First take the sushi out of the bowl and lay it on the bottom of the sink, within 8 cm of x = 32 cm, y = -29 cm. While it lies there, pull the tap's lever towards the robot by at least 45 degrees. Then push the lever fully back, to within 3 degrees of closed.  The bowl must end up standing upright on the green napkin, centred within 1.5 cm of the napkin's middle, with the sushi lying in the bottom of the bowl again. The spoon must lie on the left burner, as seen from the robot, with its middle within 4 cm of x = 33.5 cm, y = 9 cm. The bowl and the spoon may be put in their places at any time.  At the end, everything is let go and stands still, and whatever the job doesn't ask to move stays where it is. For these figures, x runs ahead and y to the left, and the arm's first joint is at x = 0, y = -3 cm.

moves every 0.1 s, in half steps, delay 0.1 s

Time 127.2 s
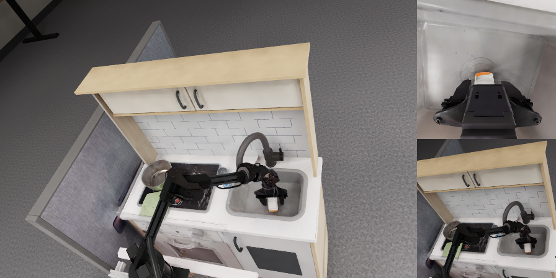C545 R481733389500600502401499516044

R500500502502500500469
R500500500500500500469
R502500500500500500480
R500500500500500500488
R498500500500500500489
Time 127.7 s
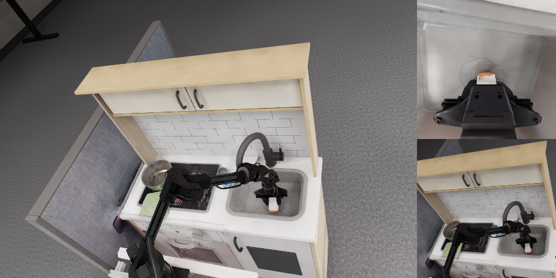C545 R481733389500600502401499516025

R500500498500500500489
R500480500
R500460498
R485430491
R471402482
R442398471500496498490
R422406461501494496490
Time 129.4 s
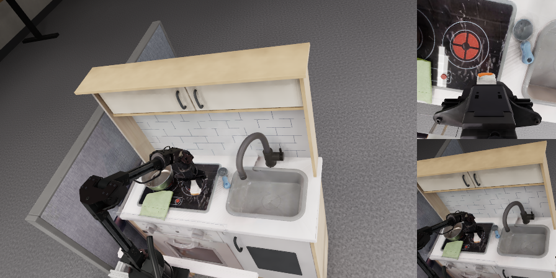C545 R422703399499600503401499511025

R379496571498488498490
R377498569496488499490
R384496564498488500490
R393498559498490498490
R423498541496492497490
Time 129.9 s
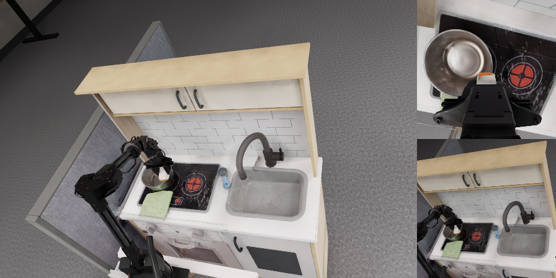C545 R394701417498600504400498506025

R450500525498492498490
R480500508
R496500501
hold
R506498499
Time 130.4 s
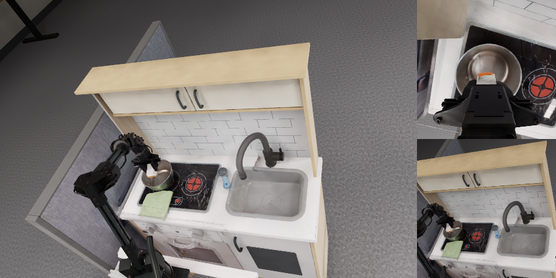C545 R384701422497600503400497502025

R506498499
R506498499
hold
hold
hold
hold
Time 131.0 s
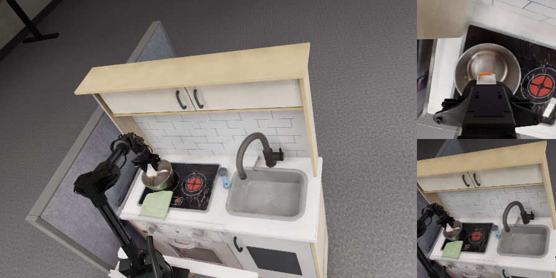C545 R384701421498600503400498502025

R500518502
R497540504498502502490
R497564504
R497578504
R496564499
R497544493
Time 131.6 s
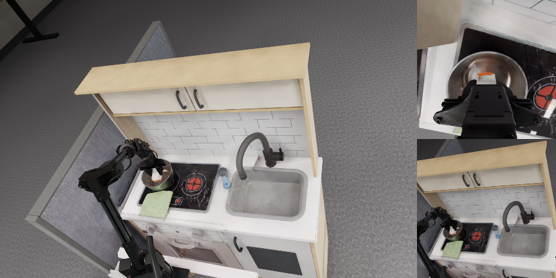C545 R385711423499600502400499503025

R496520497502500502514
R498508500502500502514
R498504500502500502510
R498504498
R498504500
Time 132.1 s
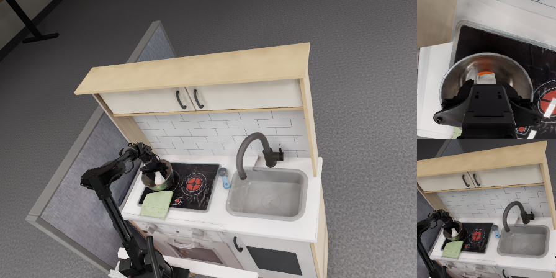C545 R385715423499600502400499503036

R498504498
hold
hold
hold
hold
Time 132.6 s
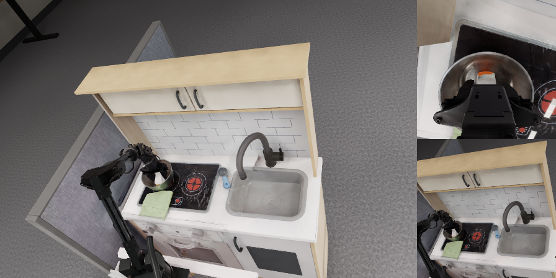C545 R385716423499600503400499503036

R499476504
R501454506502502500500
R513436505502502502493
R527420507505502507493
R556446504503502517494
R583478501502502523500
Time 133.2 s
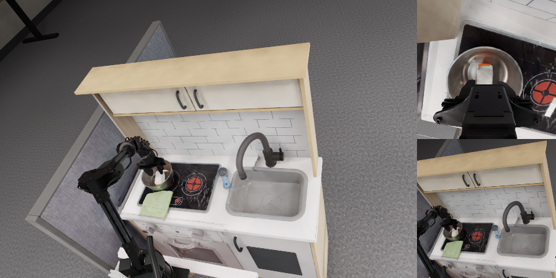C545 R387706422494600502400494501031

R574518498499506516500
R550542495499508508500
R521548496
R505540497
R498520500
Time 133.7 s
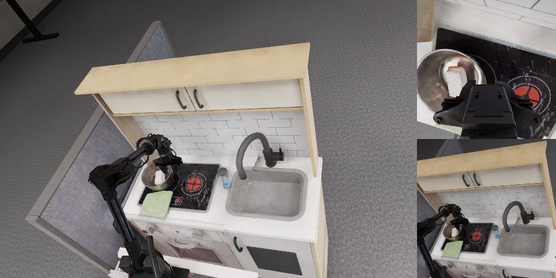C545 R399710423485599503401485504030

R498506500
hold
hold
R500500500500500500470
R500500500500500500470
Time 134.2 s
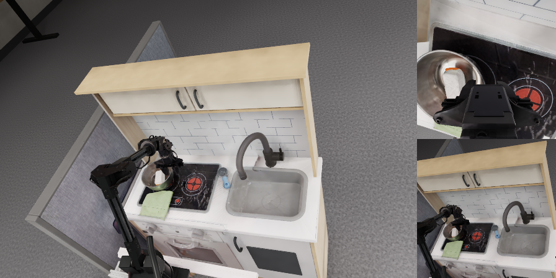C545 R399712423485599503401485504024

R500500500500500500483
R500502498500500500495
R500502498500498500495
R500500500500500500495
R503484505
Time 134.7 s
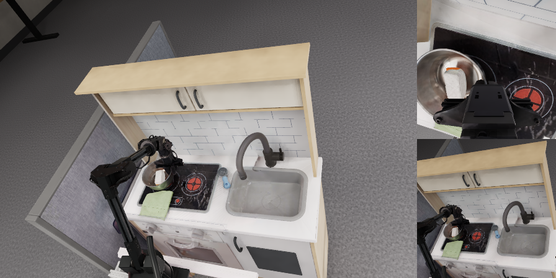C545 R399712423485599503401485504006

R506468511502500498495
R504448509
R502436509
R499446482
R496466457
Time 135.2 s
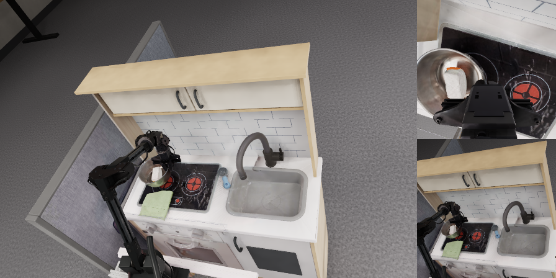C545 R398705423483599502401483503005

R492484425
R488494410
R488494410
R490494421
R494494446
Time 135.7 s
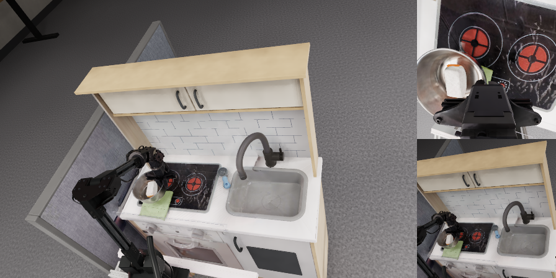C545 R396704403484599501401484505005

R496492467
R500492488
R500494498
R502494502
R500494502
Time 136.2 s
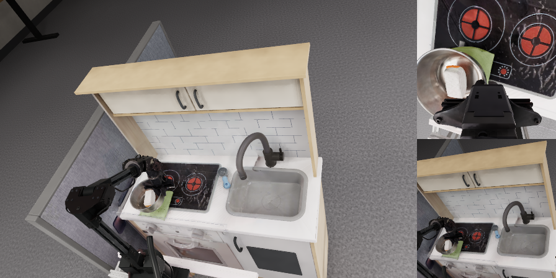C545 R395704397485599502401485504005

R501494504
R502494502
R500496502
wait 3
R500520500
R498538498498500502495
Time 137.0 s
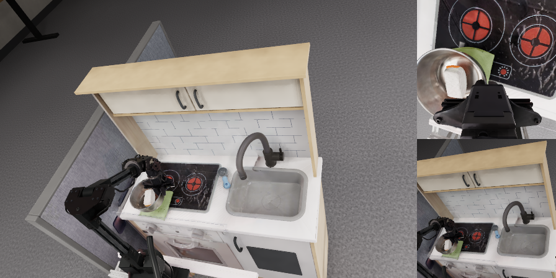C545 R395704397485599504401485503005

R497542495
R495538493493500503495
R497522495496500501521
R499510496498502502521
R498506498498502502517
